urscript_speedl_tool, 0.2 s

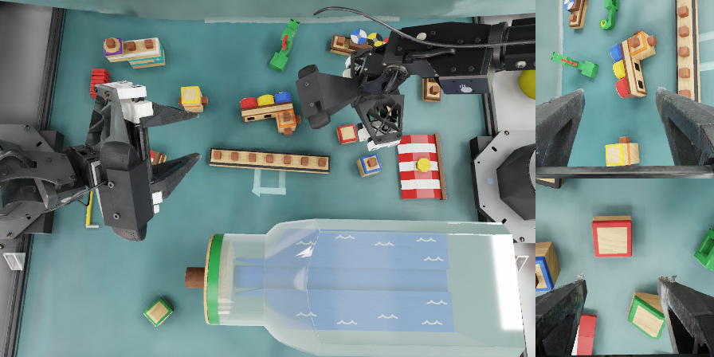R 169 598 235, 3 100 1, -20 0 98, 50. L -99 448 148, 72 57 39, -2 58 -81, 49. Camera 667, 1 98 21, 100 -1 0

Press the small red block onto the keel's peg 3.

speedl(in_tool([0.009, -0.014, 0.040, 0.02, 0.02, -0.03]), a=5) # right
rq_move(62) # right
speedl(in_tool([0.000, 0.000, 0.000, 0.00, 0.00, 0.00]), a=5) # left
rq_move(62) # left
